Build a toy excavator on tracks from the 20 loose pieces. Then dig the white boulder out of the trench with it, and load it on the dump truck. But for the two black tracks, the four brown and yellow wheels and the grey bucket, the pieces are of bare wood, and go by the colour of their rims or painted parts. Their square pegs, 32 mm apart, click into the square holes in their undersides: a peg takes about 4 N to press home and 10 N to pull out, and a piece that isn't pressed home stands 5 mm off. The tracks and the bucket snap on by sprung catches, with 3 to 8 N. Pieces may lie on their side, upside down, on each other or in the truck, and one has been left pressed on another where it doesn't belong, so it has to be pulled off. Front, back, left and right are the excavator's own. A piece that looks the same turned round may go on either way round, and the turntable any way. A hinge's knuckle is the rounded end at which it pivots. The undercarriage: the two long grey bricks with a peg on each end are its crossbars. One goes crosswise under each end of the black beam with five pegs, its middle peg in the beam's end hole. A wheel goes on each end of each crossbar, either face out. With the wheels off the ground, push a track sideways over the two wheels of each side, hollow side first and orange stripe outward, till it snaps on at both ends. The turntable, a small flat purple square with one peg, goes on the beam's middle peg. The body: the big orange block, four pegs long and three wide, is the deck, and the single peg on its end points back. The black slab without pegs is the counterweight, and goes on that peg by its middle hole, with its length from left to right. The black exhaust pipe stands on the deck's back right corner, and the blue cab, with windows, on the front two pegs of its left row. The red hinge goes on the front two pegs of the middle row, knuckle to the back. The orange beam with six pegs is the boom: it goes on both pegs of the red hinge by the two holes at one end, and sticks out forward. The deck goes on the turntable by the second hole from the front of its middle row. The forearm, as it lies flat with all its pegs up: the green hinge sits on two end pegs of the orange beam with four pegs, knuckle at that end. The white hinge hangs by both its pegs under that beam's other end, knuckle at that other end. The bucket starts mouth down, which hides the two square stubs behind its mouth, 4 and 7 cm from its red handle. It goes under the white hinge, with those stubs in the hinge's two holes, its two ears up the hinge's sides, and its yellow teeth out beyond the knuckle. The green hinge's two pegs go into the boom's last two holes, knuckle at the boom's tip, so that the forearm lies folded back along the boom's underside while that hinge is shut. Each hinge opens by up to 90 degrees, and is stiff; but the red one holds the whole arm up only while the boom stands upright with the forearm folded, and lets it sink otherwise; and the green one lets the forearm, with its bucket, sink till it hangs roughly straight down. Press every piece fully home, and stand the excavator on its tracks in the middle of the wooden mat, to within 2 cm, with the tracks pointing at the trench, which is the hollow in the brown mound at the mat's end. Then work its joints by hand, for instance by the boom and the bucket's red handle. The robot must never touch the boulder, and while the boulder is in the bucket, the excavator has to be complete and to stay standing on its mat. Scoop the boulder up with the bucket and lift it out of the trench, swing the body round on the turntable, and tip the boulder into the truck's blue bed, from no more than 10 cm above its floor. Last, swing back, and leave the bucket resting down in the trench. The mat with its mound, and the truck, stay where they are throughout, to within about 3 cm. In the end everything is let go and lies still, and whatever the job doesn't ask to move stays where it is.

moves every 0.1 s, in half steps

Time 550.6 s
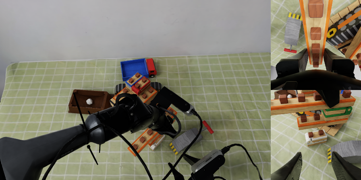C557 R523656287454550573585500553045 L515648315535588531430503571031

L518516514505496497490
L515514508
L512514507
L511518506
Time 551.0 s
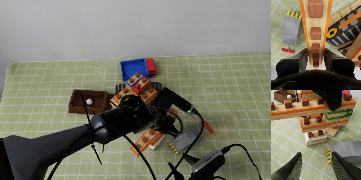C557 R523656287455550574585499553045 L516650317535588533428503570031

L508522503
L507522501
L504518500
L504514500
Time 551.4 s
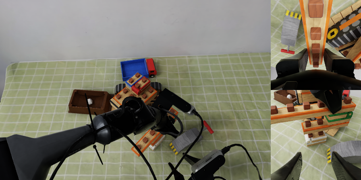C557 R523656287455550574585499553045 L517651317535587533428503570031

L504510500
L504510500
L505510502
L504508500
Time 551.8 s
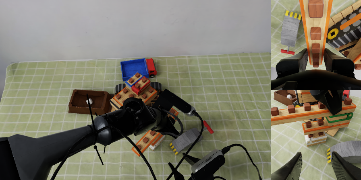C557 R523656287455550574585499553045 L517652317536587534429502570031

L503506501
hold
hold
hold
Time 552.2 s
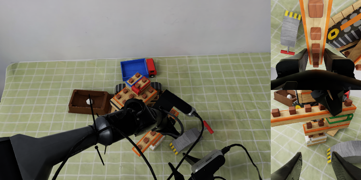C557 R523656287455550574585499553045 L517653317536587534429502570031

hold
L500504500
L502508499503500501490
L502512499
L502514499
L501508502
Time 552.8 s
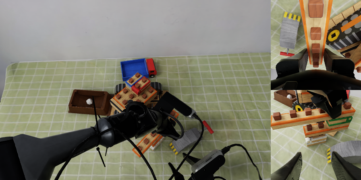C557 R523656287455550574585499553045 L517655317535587535429500570031

hold
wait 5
L500502500
L500504500
L500506500
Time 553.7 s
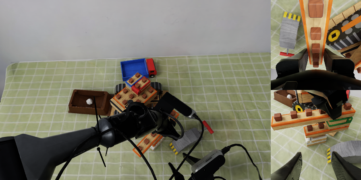C557 R523656287455550574585499553045 L518655317535587535429501570031

L498508501
L498510501
L498510501
L498508501
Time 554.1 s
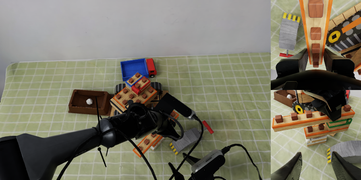C557 R523656287455550574585499553045 L518656317535587535429500571031

L498504501
hold
hold
L497508499
L495514498501500502490
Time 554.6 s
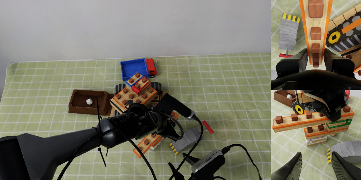C557 R523656287455550574585499553045 L518657317536587535429501570031

L488532493497500508490
L479552488493500514490
L467570482490500520490
L459588477485500525490
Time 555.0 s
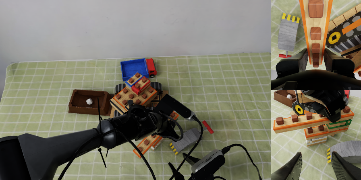C557 R523656287455550574585499553045 L518658317536586536429500570031

L459582477487500524490
L461572478486498522490
L459572479486498522490
L459570479486498522490
L477538489493498512490
L495504498499500503490
L497498499498500501490
L498488501500500500490
L498490501
L498492501
L498492501
L497492499
L497492499
L498492501
L498492501
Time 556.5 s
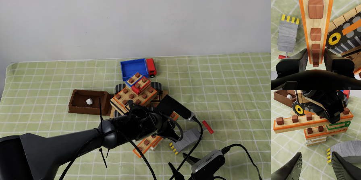C557 R523656287455550574585499553045 L518658317535587536429499571031

L498492501
L501492502
L503492501
L503494501
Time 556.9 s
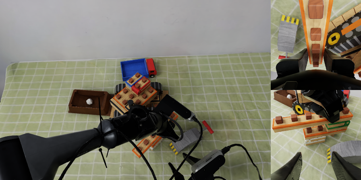C557 R523656287455550574585499553045 L517658317535587536429499571031

L503496501
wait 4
L500504500
L500508500
L500508500500500500516
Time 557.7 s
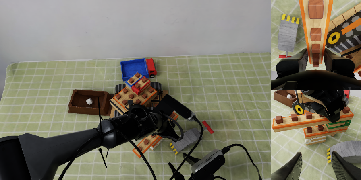C557 R523656287455550574585499553045 L518657317535587536429499571033

L500506500500500500516
L500508500500500500510
L499508498
L497508499
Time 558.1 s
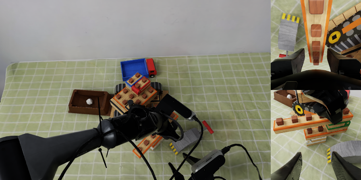C557 R523656287455550574585499553045 L518657317536586536429500571045

L497508499
L482510484
L466512470
L449514453
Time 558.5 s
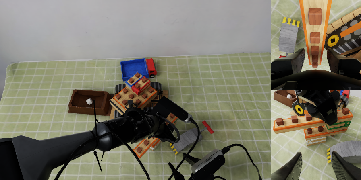C557 R523656287455550574585499553045 L514658315536586536428500570045

L443514445
L452512449
L459510455
L467508462
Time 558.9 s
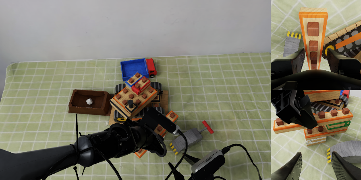C557 R523656287455550574585499553045 L506658307536586536428500570045

L469508466
L477508473499502503500
L480508476
L484508479
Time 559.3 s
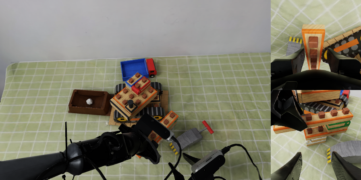C557 R523656287455550574585499553045 L503659303536586536428501570045

L484508479
L484508481
L489506485
L490506487
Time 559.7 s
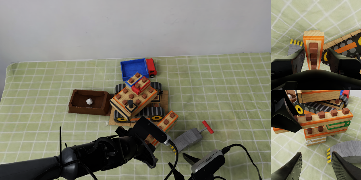C557 R523656287455550574585499553045 L501659301536586536428501570045

L487508486
L487508486
L492508488
L496506491
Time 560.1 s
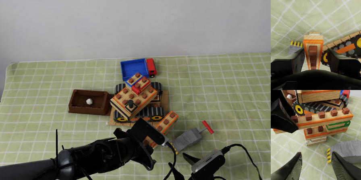C557 R523656287455550574585499553045 L499659300536586536428501570045

L497506493
L497506495
L497508495
L497506495
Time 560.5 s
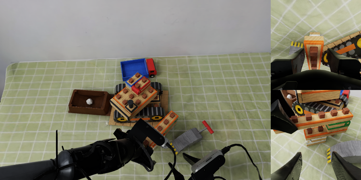C557 R523656287455550574585499553045 L499659300536586536429500570045

L498504496
hold
hold
hold
L498502501499500503472
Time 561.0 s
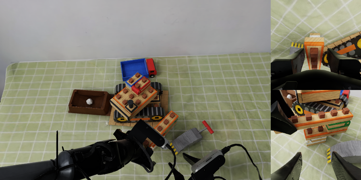C557 R523656287455550574585499553045 L499659299535586536429500570038

L498502501499500503472
L498500501501500502486
L498500501500500500487
L498502501498500501487
L500500500500500500487
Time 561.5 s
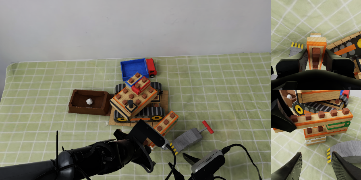C557 R523656287455550574585499553045 L499659299535586536429500571031

L498482501
L498462501
L505436511502496495490
L517414523506496489490
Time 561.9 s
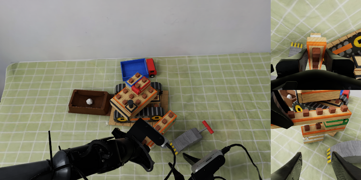C557 R523656287455550574585499553045 L498655299533587536429499570031

L523420525507496486490
L521418530509496482490
L518414534510494480490
L519404540512492479490
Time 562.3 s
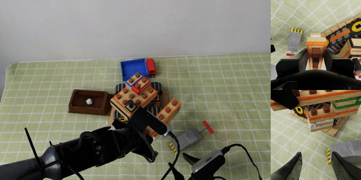C557 R523656287455550574585499553045 L501645304538584540427500568031

L516422530509494482490
R488494508501502502500 L514420529509496482490
R478490515499504503500 L512414530511496482490
R465484519500504504500 L512400534512494479490
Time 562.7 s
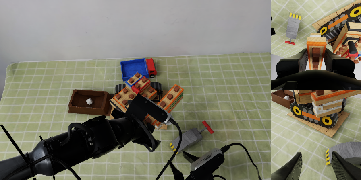C557 R522655289457549575586499550045 L502634308542579544425502566031

R466486512 L510418526511496482490
R457482522500500504500 L507416523511496482490
R451478536500502504500 L502410523511496482490
R442472547501502506500 L502394528512496479490
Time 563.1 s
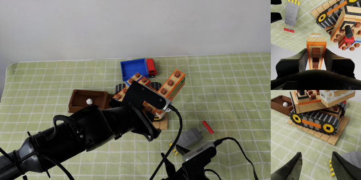C557 R517652294459548577588501547045 L503624312545575548424505565031

R453478533 L502414523511496482490
R460478536502498504500 L500412518511496482490
R461476549504500503500 L495406518513496481490
R457472560505502502500 L492392521514496478490
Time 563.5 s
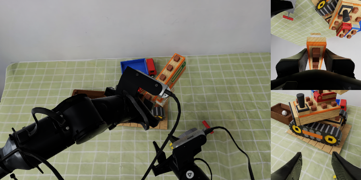C557 R512649302460546579590503544045 L502613315549570553423507563031

R467478542 L494412516513498481490
R473478546504498500500 L491410513513498481490
R475476556504500500500 L488406512514498482490
R474472567505502502500 L484390514515496480490
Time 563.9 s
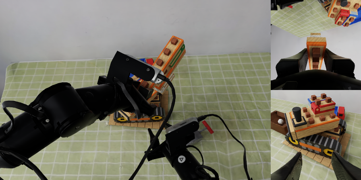C557 R509646311462544582591502541045 L501602317552564556422509562031

R477478546 L489410510514498482490
R483478550504498500500 L486410509514498482490
R488476559506500499500 L482404508514498482490
R489472571508502498500 L477390508516496482490
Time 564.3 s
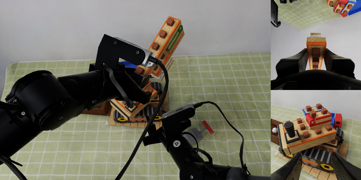C557 R508644319464542583592501539045 L499593319554559560422510561031

R488478550506500499500 L483410506514498482490
R489486525 L480410505515498484490
R488490508 L477404508517498485490
R488492503 L471392509519498484490
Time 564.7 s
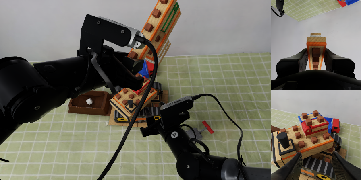C557 R508642325466540585593500537045 L496581320556553563421511561031

R490492502 L478412506516498486490
R490492502 L490434531512500497490
R492494502 L500450557509502505490
R495494503 L503464554507504506490
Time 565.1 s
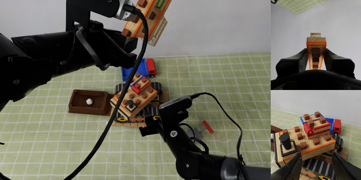C557 R507641325465540585592500539045 L494571326556549567421508561031

L515502551502504508490
L520528548498504510490
L526540552494504511490
L525548553493504510490
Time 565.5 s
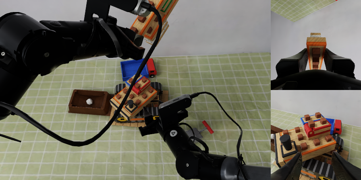C557 R507641325465540584592500539045 L497579334552558563422504562031

L523552549493504510490
L524550546493504508490
L523552544493504508490
L520554543493504508490
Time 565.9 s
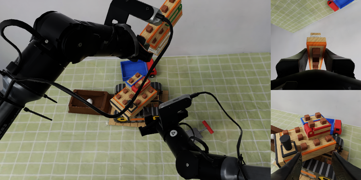C557 R507641325465540584592500539045 L500592341548567556423502564031

L518554543493504508490
L512528530
L511528528496502502490
L512536530496502502490
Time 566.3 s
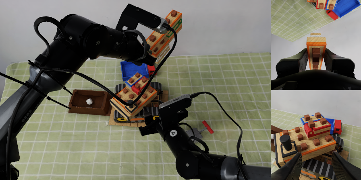C557 R507641325465540584592500539045 L502603346545574551424501565031

L514548535494502505490
L511532528
L508534527496502502490
L506540528496502502490
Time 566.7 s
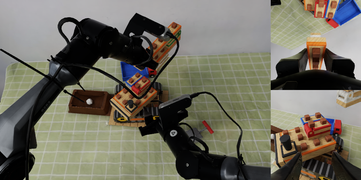C557 R507641325465540584592500539045 L503613349541579546425501566031

L509552533493504503490
L508534527
L507538523496502502490
L503538521496502502490
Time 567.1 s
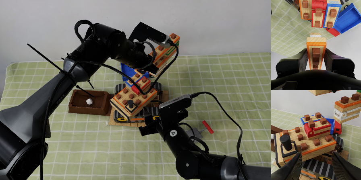C557 R507641325465540584592500539045 L503624352537584540426501568031

L503540521496502502490
L503540521496502500490
L498530510
L495520503
